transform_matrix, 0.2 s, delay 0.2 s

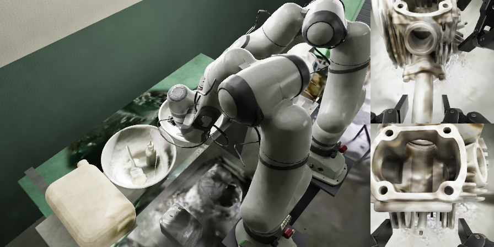R 506 -71 59, 22 38 -90, 48 -84 -24, 85. L 495 65 91, 16 -31 -94, -87 -49 1, 48. Camera -53 671 1070, 44 -48 -76, -74 -67 0
right matrix: 0.847 0.481 0.225 0.506 0.379 -0.845 0.378 -0.071 0.372 -0.235 -0.898 0.059; gripper: 0.085
left matrix: 0.461 -0.873 0.162 0.495 -0.815 -0.488 -0.312 0.065 0.352 0.012 -0.936 0.091; gripper: 0.048

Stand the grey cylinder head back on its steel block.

right matrix: 0.846 0.482 0.227 0.508 0.381 -0.845 0.375 -0.064 0.373 -0.231 -0.899 0.046
left matrix: 0.459 -0.873 0.168 0.499 -0.813 -0.488 -0.317 0.061 0.358 0.009 -0.934 0.079
